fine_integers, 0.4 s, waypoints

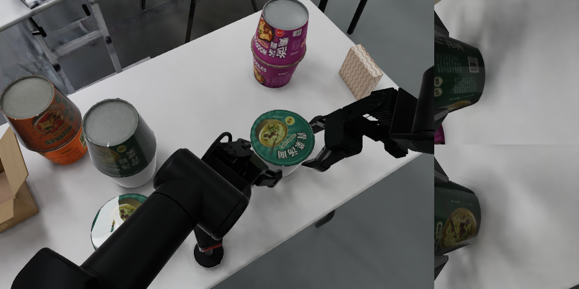R 460 -254 72, 32 43 -84, -81 58 -1, 80. L 481 -152 69, 16 -65 -74, 97 25 0, 80. Camera 234 87 781, 41 -21 -89, -46 -89 0
45997,-25442,7205,-11937,23268,3384,7980,48066,-15215,6863,15303,19705,-5950,8033

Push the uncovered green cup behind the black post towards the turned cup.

43660,-27056,7135,-11746,23102,3558,8791,48999,-10019,8740,15717,19775,-5367,8758
